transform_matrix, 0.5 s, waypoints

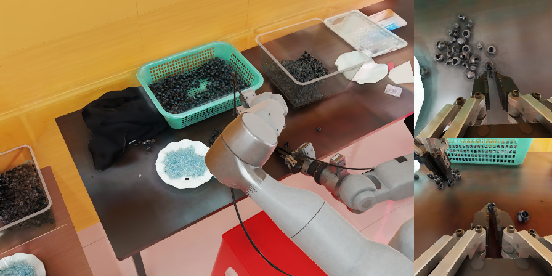R 565 -26 15, 94 16 -29, 17 -99 0, 10. L 646 75 24, 42 -3 -91, -10 -100 -1, 10. Camera -50 591 1031, 57 -33 -75, -50 -87 0
right matrix: 0.284 0.172 0.943 0.565 0.053 -0.985 0.164 -0.026 0.957 0.004 -0.289 0.015; gripper: 0.010
left matrix: 0.904 -0.099 0.415 0.646 -0.094 -0.995 -0.032 0.075 0.416 -0.010 -0.909 0.024; gripper: 0.010

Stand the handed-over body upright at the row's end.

right matrix: 0.284 0.176 0.943 0.564 0.056 -0.984 0.167 -0.026 0.957 0.006 -0.289 0.008; gripper: 0.005
left matrix: 0.908 -0.088 0.410 0.646 -0.078 -0.996 -0.041 0.073 0.412 0.006 -0.911 0.010; gripper: 0.007
